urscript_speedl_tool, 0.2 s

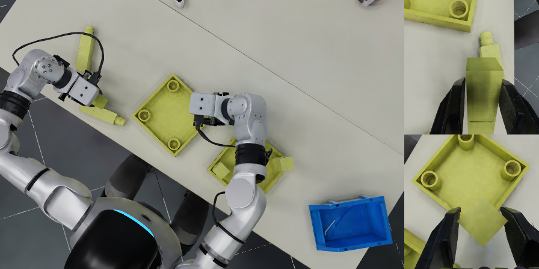R 1 928 106, -58 82 5, 10 1 99, 42. L -272 952 140, 43 85 -29, -53 -2 -85, 31. Camera 1043, 0 100 5, 100 0 0

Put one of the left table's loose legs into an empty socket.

speedl(in_tool([0.002, 0.000, -0.002, 0.00, 0.00, 0.00]), a=5) # right
rq_move(255) # right
speedl(in_tool([0.110, -0.011, 0.022, -0.04, 0.44, 0.01]), a=5) # left
rq_move(255) # left
